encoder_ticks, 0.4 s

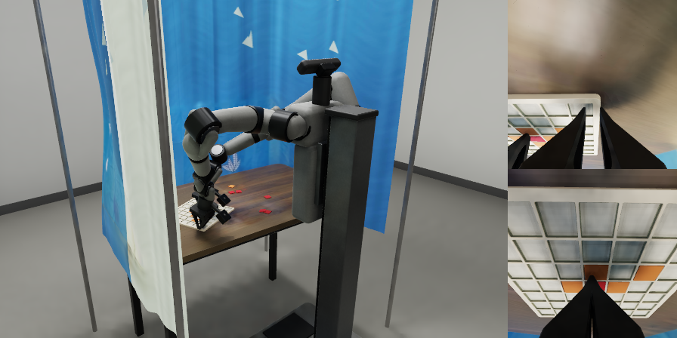R joints -52 -26 -87 -45 -60 -32 -54, 375 238 19, 20 7 -98, -37 93 -1, 0. L joints -3 103 -41 -138 -69 -10 -39, 275 312 17, 24 9 -97, -35 94 0, 16. Camera -852 983 719, 72 -60 -34, -64 -77 0
1461,1754,1056,1536,1365,1689,1438,0,2010,3222,1583,480,1260,1937,1608,16

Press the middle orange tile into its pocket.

1352,1853,1070,1354,1481,1716,1372,41,1930,3342,1548,416,1315,1931,1655,43
